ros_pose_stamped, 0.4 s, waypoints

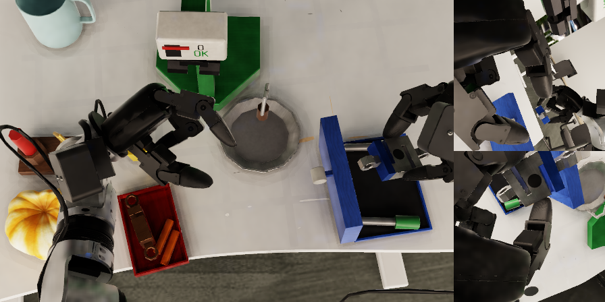R 249 -185 160, -15 59 -79, 99 10 -11, 42, tips 2 56 133, -1 109 128, -44 44 62. L 263 31 212, -58 -78 -24, -57 60 -57, 39, tips 15 -57 131, 14 -102 134, -33 -36 59. Camera 65 55 777, 34 -6 -94, -18 -98 0
right_pose: {position: {x: 0.2494, y: -0.1846, z: 0.1598}, orientation: {x: -0.649, y: -0.689, z: -0.175, w: 0.272}}
right_gripper: {position: 0.0420}
right_thumb: {thumb_x: 0.0016, thumb_y: 0.0563, thumb_z: 0.1325}
right_index: {index_x: -0.0007, index_y: 0.1092, index_z: 0.1276}
right_middle: {middle_x: -0.0436, middle_y: 0.0444, middle_z: 0.0621}
left_pose: {position: {x: 0.2628, y: 0.0307, z: 0.2120}, orientation: {x: 0.120, y: -0.777, z: 0.433, w: 0.441}}
left_gripper: {position: 0.0392}
left_thumb: {thumb_x: 0.0150, thumb_y: -0.0569, thumb_z: 0.1313}
left_index: {index_x: 0.0141, index_y: -0.1021, index_z: 0.1341}
left_middle: {middle_x: -0.0327, middle_y: -0.0363, middle_z: 0.0589}

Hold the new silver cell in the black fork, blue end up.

right_pose: {position: {x: 0.2504, y: -0.1404, z: 0.1854}, orientation: {x: -0.531, y: -0.720, z: -0.209, w: 0.394}}
right_gripper: {position: 0.0000}
right_thumb: {thumb_x: 0.0017, thumb_y: 0.0564, thumb_z: 0.1325}
right_middle: {middle_x: -0.0436, middle_y: 0.0444, middle_z: 0.0620}
left_pose: {position: {x: 0.2628, y: 0.0308, z: 0.2120}, orientation: {x: 0.120, y: -0.777, z: 0.433, w: 0.441}}
left_gripper: {position: 0.0444}
left_thumb: {thumb_x: 0.0150, thumb_y: -0.0571, thumb_z: 0.1313}
left_index: {index_x: 0.0141, index_y: -0.1020, index_z: 0.1341}
